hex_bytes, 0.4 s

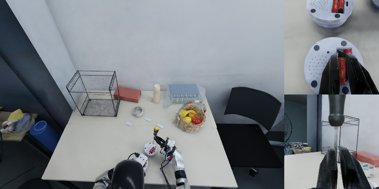R 59 814 419, -76 -40 51, 57 -2 82, 4. L -14 944 318, 38 70 60, 80 8 -60, 9. Camera 1000, -2 72 70, 100 3 0

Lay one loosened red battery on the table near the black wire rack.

800800800800800800FFF77A3A76448C09596EDED7
